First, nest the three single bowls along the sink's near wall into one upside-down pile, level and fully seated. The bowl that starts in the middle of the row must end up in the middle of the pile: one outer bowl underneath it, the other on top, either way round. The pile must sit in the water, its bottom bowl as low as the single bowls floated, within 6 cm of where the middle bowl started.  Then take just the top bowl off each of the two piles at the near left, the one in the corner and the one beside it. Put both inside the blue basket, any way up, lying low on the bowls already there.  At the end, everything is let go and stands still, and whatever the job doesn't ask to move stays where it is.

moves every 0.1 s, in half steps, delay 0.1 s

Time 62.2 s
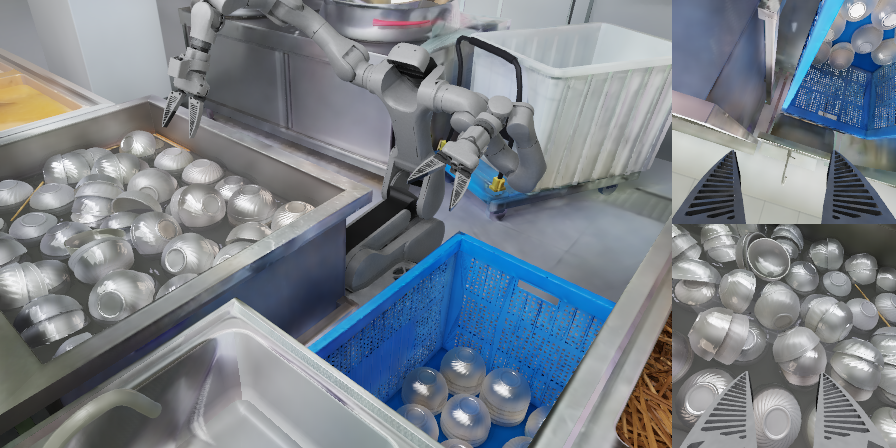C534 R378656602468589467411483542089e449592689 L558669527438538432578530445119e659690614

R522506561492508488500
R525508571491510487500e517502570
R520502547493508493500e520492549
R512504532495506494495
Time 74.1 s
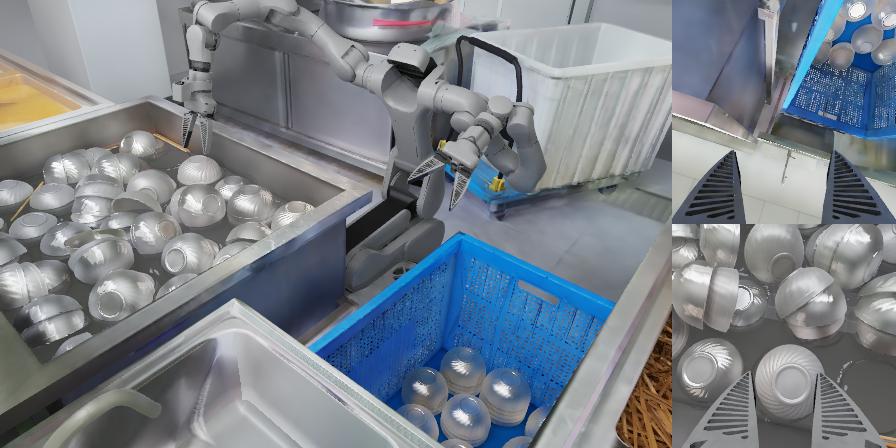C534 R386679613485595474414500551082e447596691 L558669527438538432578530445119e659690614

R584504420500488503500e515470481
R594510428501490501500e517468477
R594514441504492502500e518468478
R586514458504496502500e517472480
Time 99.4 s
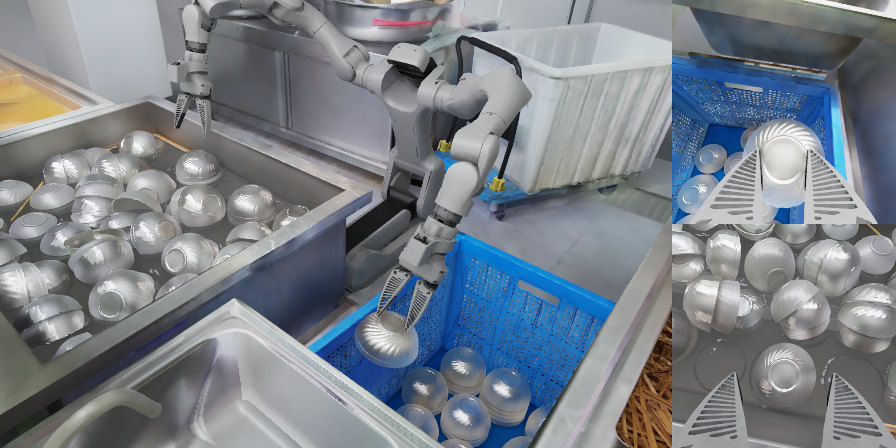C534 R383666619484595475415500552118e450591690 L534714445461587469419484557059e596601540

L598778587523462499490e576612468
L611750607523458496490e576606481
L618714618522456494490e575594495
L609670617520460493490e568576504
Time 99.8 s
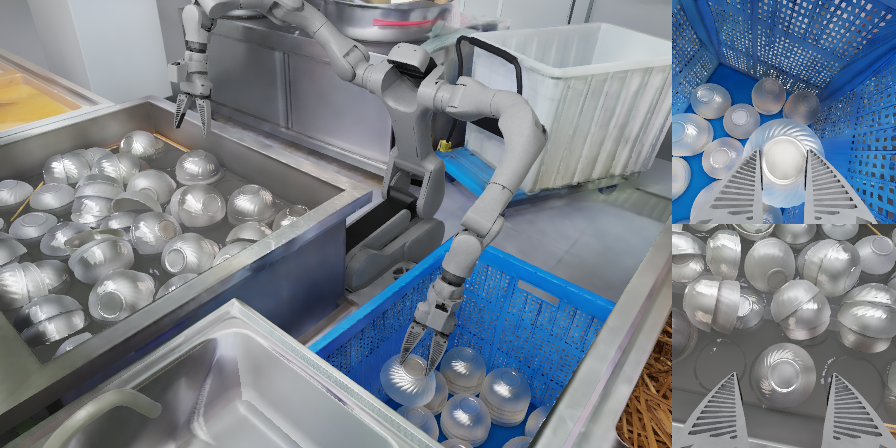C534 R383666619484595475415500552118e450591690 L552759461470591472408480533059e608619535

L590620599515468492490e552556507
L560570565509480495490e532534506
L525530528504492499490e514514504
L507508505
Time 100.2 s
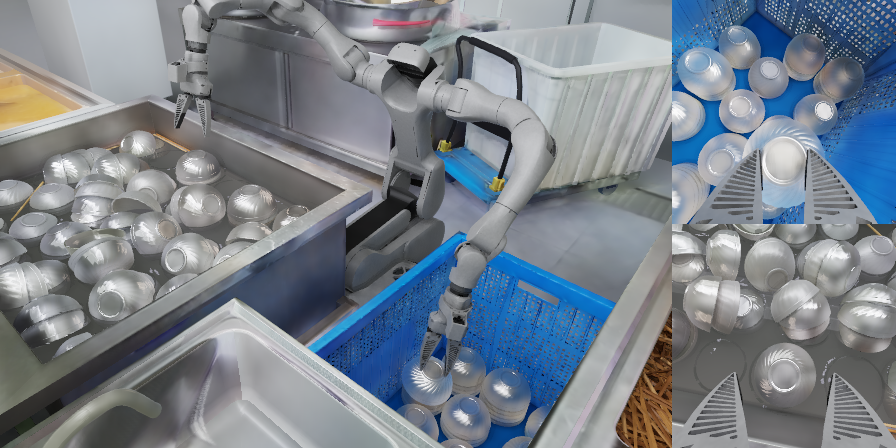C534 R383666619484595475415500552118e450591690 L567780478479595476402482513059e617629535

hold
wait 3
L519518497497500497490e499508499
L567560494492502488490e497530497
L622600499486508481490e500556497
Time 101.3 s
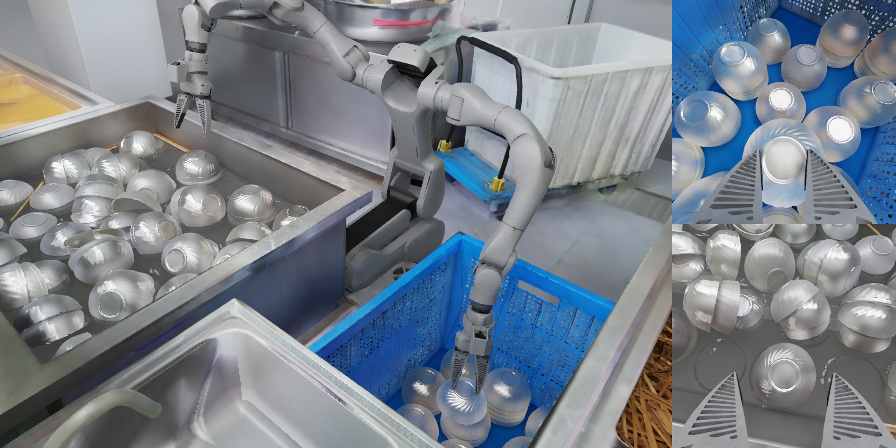C534 R383666619484595475415500552118e450591690 L594802479490593466402498522059e618642535

L514508504
L503500495
L502500496
hold
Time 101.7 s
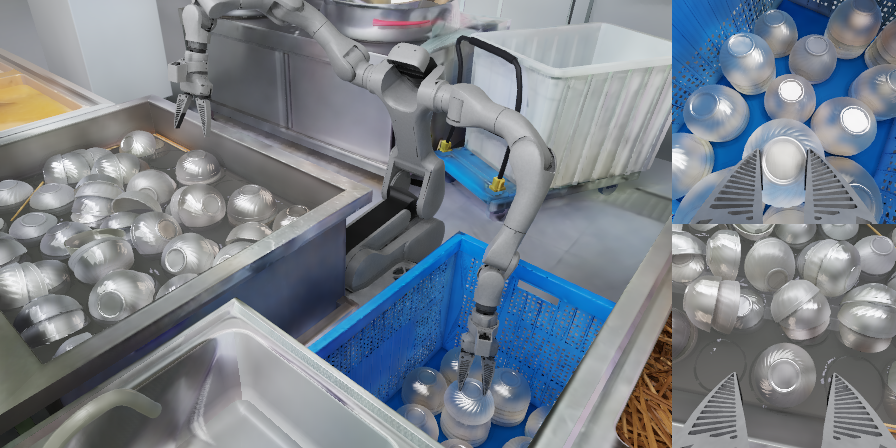C534 R383666619484595475415500552118e450591690 L598805480492594465403500523059e618644536

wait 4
L500512500
L501524499
L504532502501500501490
L504526504
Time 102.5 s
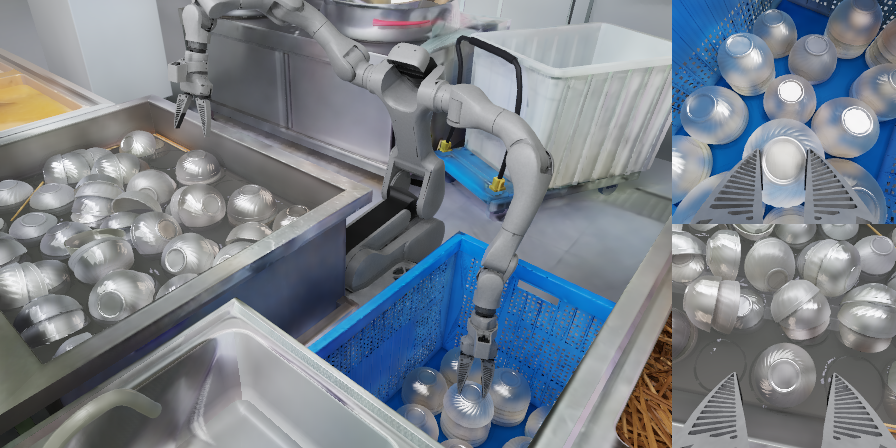C534 R383666619484595475415500552119e450591690 L597808479492593465403500523059e616646535

L504526504
L501526501
L503528503
L504520504
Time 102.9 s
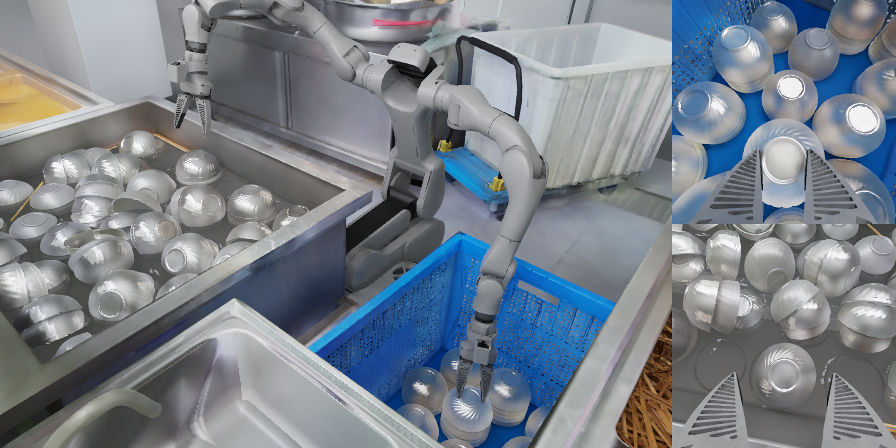C534 R383666619484595475415500552119e450591690 L598813479491593465403500524059e612651534

L503518503
L501518501
L501520501
L503520503
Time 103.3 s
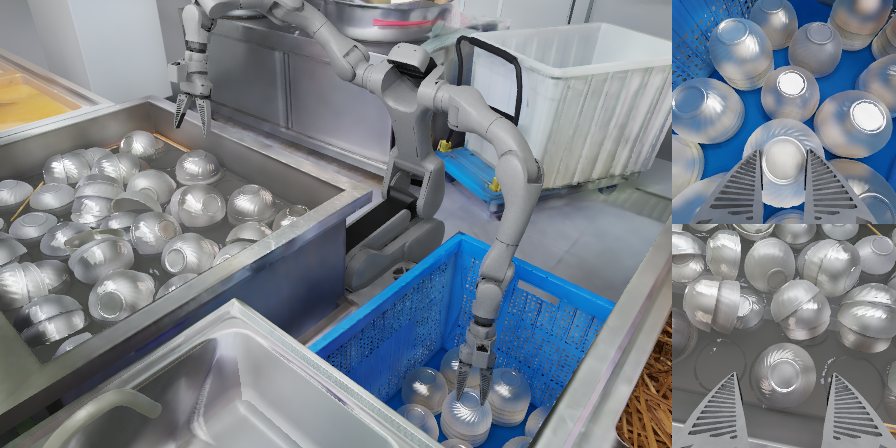C534 R383666619484595475415500552119e450591690 L598816480492593465403500524059e609654534

L501512501
L501508501
L500506500
L501504501499500501526
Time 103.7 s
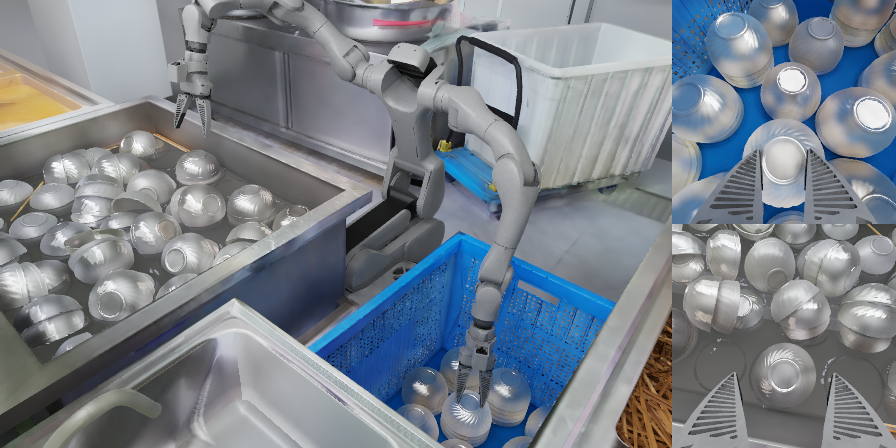C534 R383666619484595475415500552119e450591690 L598819480492593465403500524059e608656534

L500502500499500501526
L500502503500500500518
L501502504
hold
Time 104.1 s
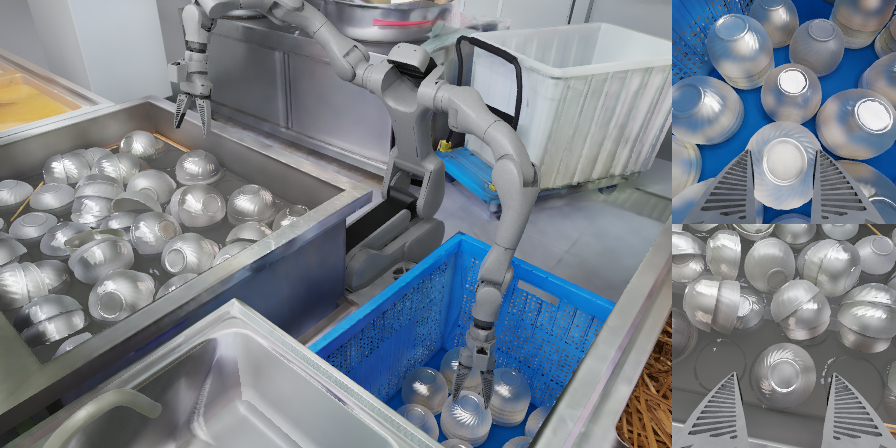C534 R383666619484595475415500552119e450591690 L598819479491593464403500524083e608657534

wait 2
L500488503
L500476503
L500480497
L499478496
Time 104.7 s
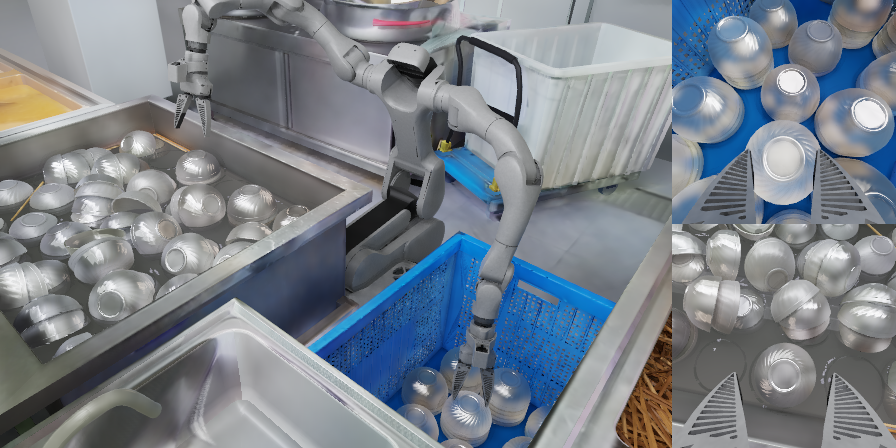C534 R383666619484595475415500552119e450591690 L598816480491593465403500524083e610654534

L503474500
L501480499
L500492497
hold
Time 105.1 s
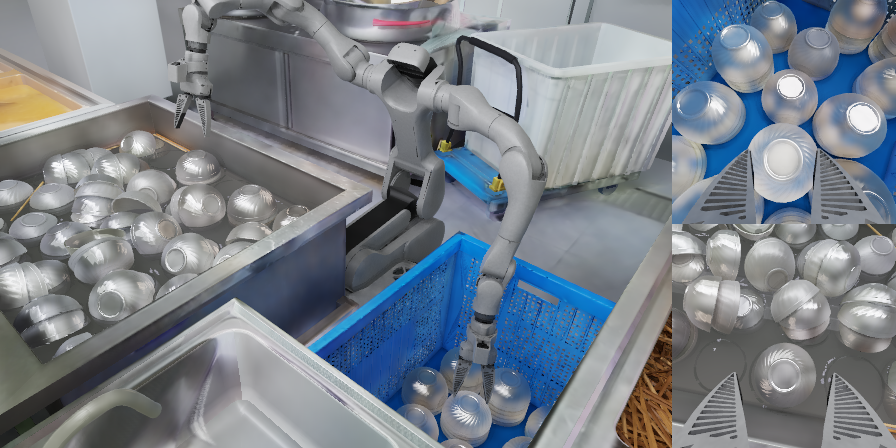C534 R383666619484595475415500552119e450591690 L598813479491593464403500524083e612651534

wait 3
L488492489e496494498
L446466460500502506500e483480493
L386426417498504513500e465460485
L332378379495506518500e450438483
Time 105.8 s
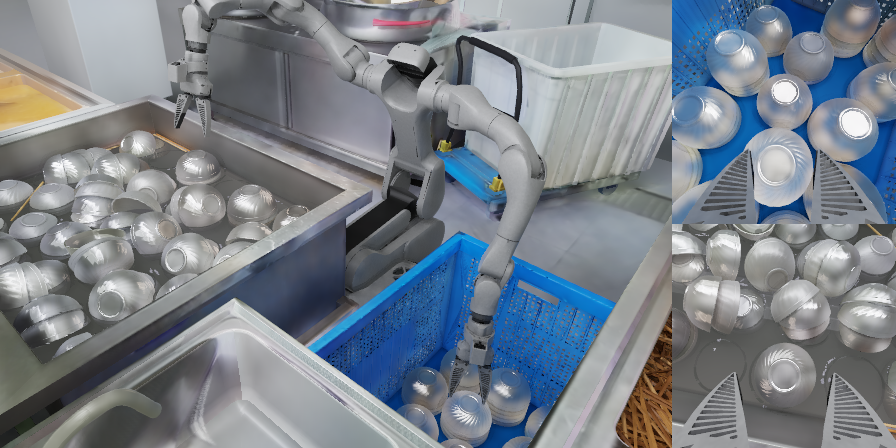C534 R383666619484595475415500552119e450591690 L591809476489593465403498525083e610648534

L286322361491510524500e440414484
L357374408492508515500e461440492
L341336408492508518500e460428498
L293254405493512525500e449392505
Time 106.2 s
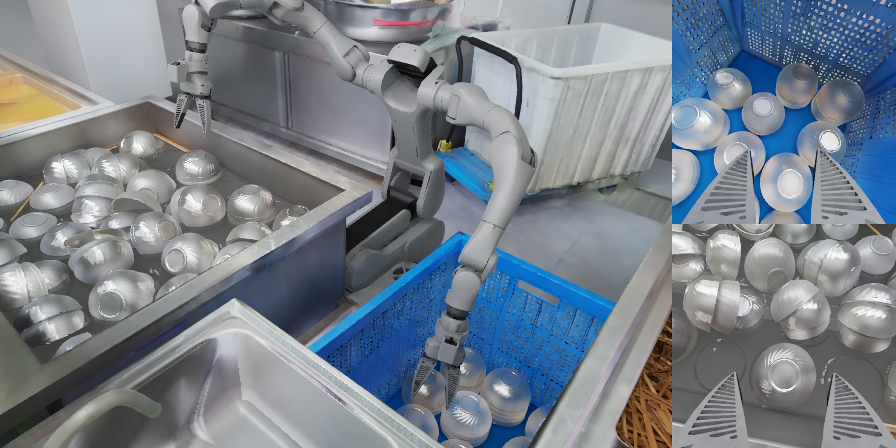C534 R383666619484595475415500552119e450591690 L559782455476590463405488530083e601635531

L338302419490510522500e463416506
L342270439490512522500e466408516
L311184464491516526500e463376533
L353250470490514522500e476406527
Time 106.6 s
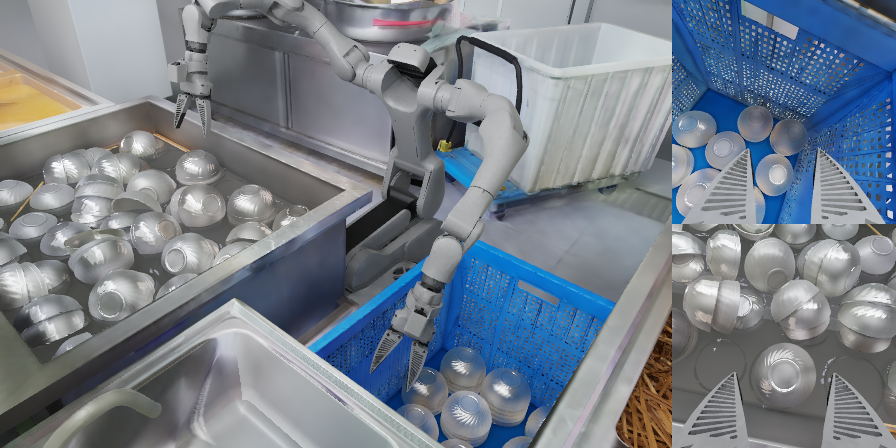C534 R383666619484595475415500552119e450591690 L525738443460584463411475538083e593617533

L377242500489516521500e482408537
L369178539490520525500e484384557
L396246525489516521500e489414545
L424264546488516516500e496424549
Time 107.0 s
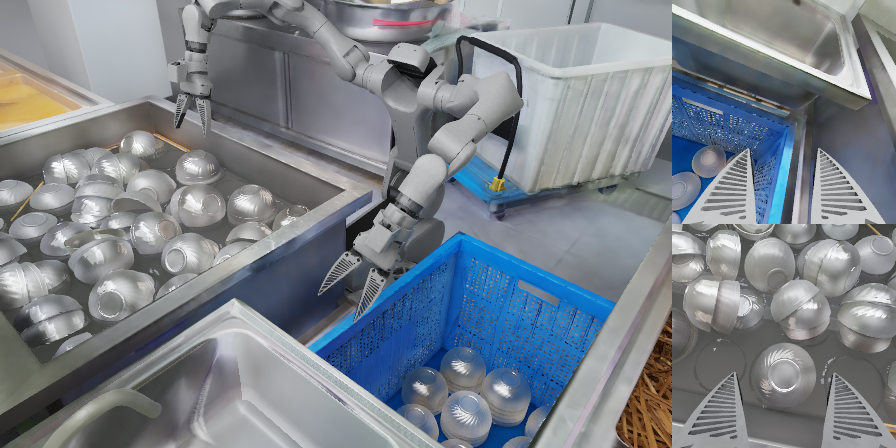C534 R383666619484595475415500552119e450591690 L498682444443574463421464550083e589596542

L430238584491520516500e499414562
L445300559491514514500e500438548
L467342559491512511500e503452543
L474350571492514509500e506452546
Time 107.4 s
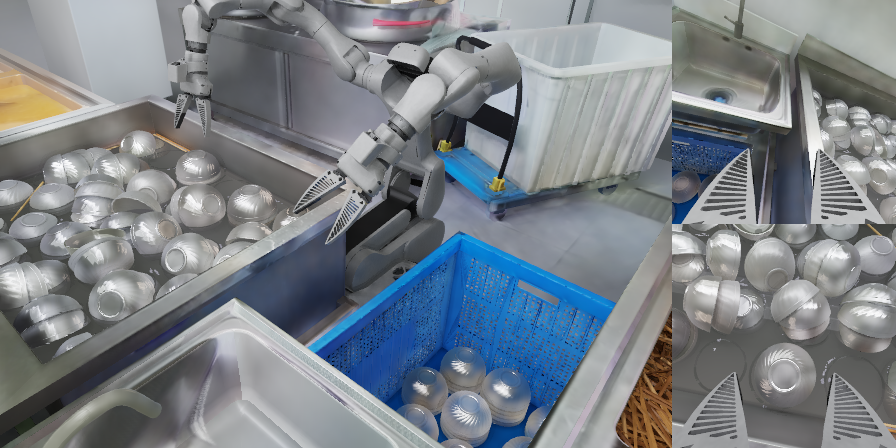C534 R383666619484595475415500552119e450591690 L487642457433566466430461560083e589583551

L475370557492510509500e505462539
L488442526497504505500e502484517
L495482507
L497494503
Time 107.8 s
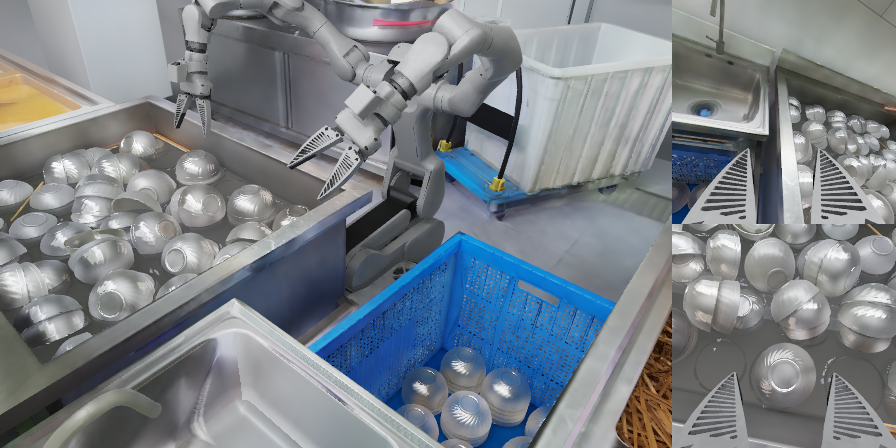C534 R383666619484595475415500552119e450591690 L484624465429562468436460565083e590577557

L496496504
L497496503
L497496503
L499496501
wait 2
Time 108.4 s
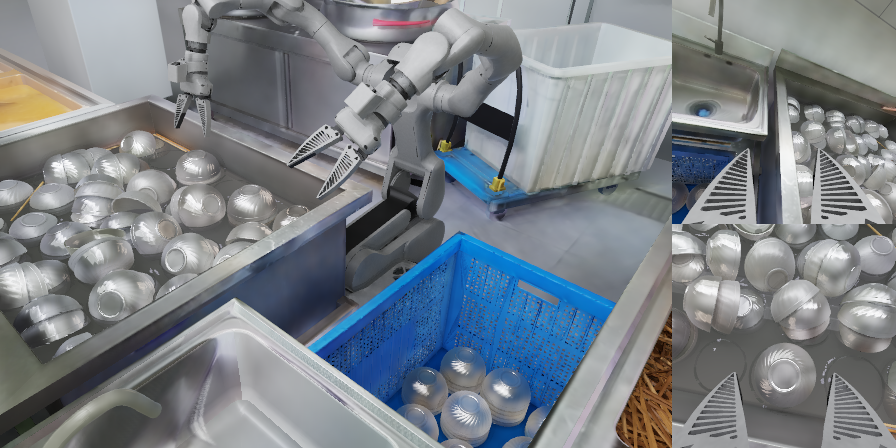C534 R383666619484595475415500552119e450591690 L484624465428562468436460565083e589577557

L481502514496506496500e487498503
L431514558489522488500e457494514
L371538620480542478500e420490531
L330574682474560467500e389492547
L321614738473572460500e372502560
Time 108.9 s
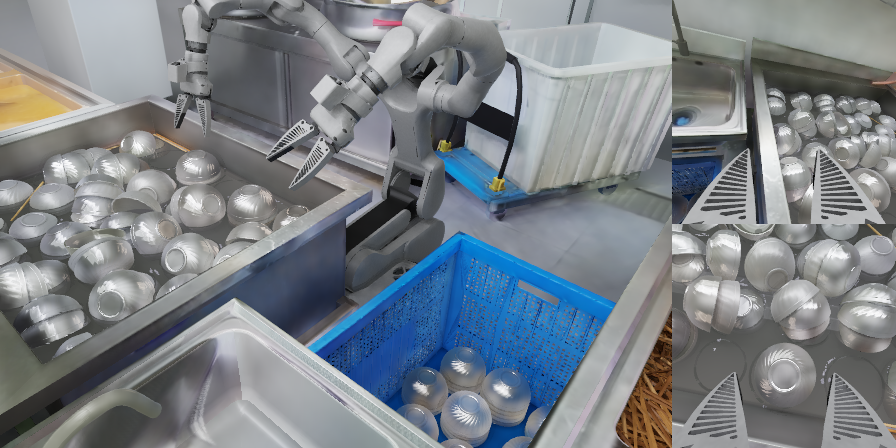C534 R383666619484595475415500552119e450591690 L466627482429566476448474581083e579576561

L394586658485546474500e420506539
L413604673486548472500e418516546
L412640730482566462500e398526563
L440604676492548473500e429522547
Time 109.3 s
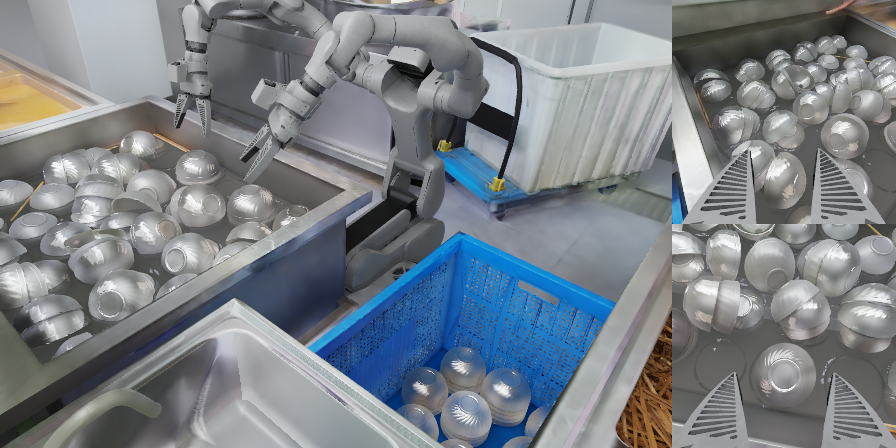C534 R383666619484595475415500552119e450591690 L441647521439579493482494598083e561577571

L473604647494538476500e442524543
L481604656492542475500e445524549
L487588642496536480500e456522541
L499542557498516491500e481510517
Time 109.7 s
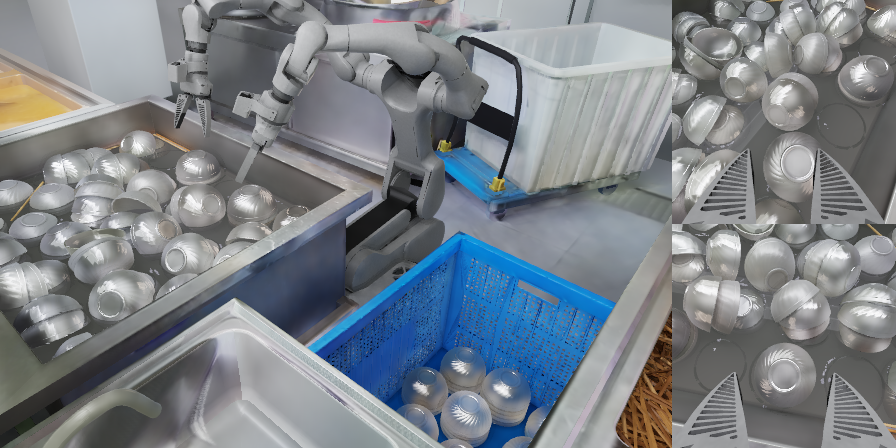C534 R383666619484595475415500552119e450591690 L435667555454589506512500599083e547582580

L499512511
hold
hold
hold
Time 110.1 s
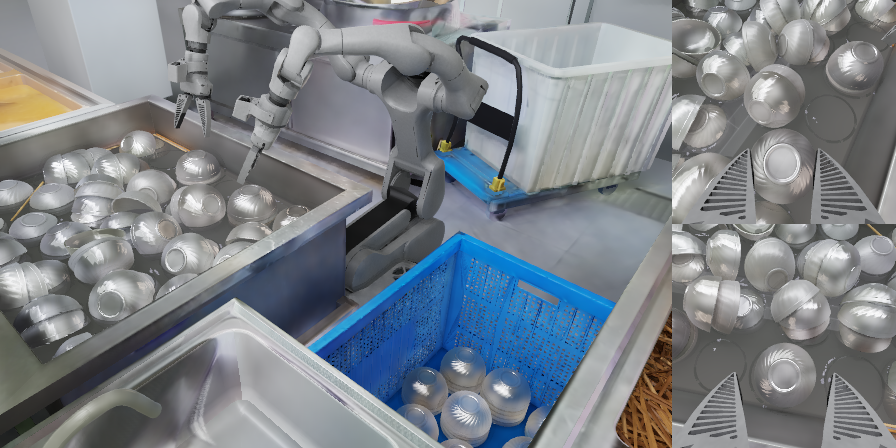C534 R383666619484595475415500552119e450591690 L434671559457590508517500599083e545583582

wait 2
L501512499
L503524497
L504530499
L504530502
L504532502
